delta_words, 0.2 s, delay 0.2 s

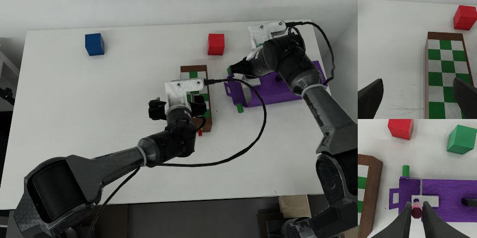R 189 698 418, -4 93 36, 99 -2 17, 13. L -10 736 347, -6 69 73, 100 -1 9, 87. Camera 853, 0 93 37, 100 0 0

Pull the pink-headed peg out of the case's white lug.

R up 7 near 1 tipaway 0 close 13 L right 0 open 1
